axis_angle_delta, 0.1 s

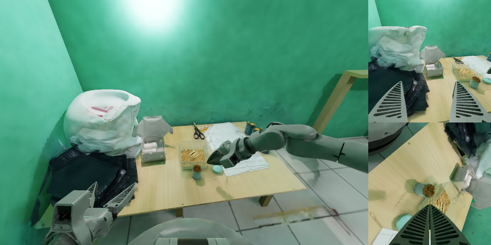R 550 -99 119, 38 51 -77, 49 59 64, 0. L 337 256 231, 93 -1 -37, -1 -100 0, 119. Base. Camera 37 27 678, 84 0 -54, 0 -100 0

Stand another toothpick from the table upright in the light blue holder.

right position: -0.2 1.0 0.6; rotation: -0.55 -0.66 0.51 12.4
left position: 0.0 0.0 0.0; gripper: 11.9
base: 0.0 0.0 0.0
